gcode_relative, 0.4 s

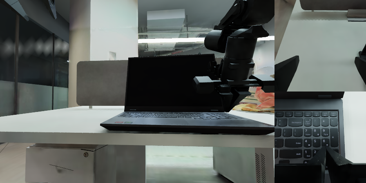R 380 -240 45, 46 -4 -88, -7 -100 1, 0. L 355 302 320, 78 -2 -63, -2 -100 1, 86. Camera -49 -17 77, 100 7 4, 7 -100 -1

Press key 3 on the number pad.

T1 G91 G1 X-0.4 Y-1.2 Z-8.2
